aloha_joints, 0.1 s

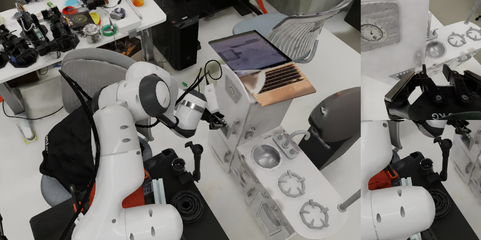R joints -17 58 -33 -104 -61 159 -45, 549 374 105, 68 -26 -68, -36 -93 0, 43. Camera 27 -209 1260, 26 49 -83, 89 -46 0
[-0.304, 1.015, -0.569, -1.811, -1.061, 2.771, -0.781, 0.49]

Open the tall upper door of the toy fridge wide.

[-0.326, 1.123, -0.601, -1.708, -1.113, 2.841, -0.765, 0.49]
